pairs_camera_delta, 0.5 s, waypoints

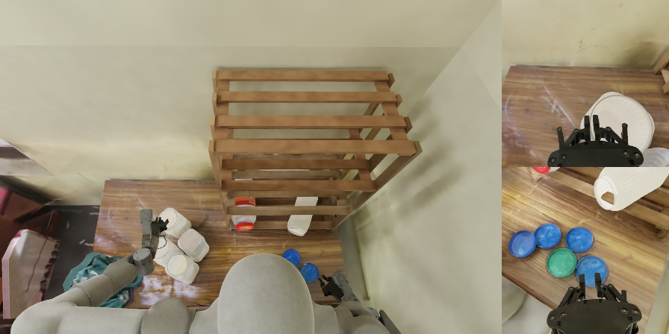R 319 499 1147, -43 -21 88, 82 -50 29, 15. L -413 238 1163, -12 -42 90, 99 -10 9, 5. Camera 1412, 1 -49 -87

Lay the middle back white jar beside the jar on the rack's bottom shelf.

R: position x=+0 y=+0 z=+0 rotation rx=+0.0 ry=+0.0 rz=+0.1 grip=+1 | L: position x=+37 y=-15 z=-45 rotation rx=+25.6 ry=-4.0 rz=+21.3 grip=-5
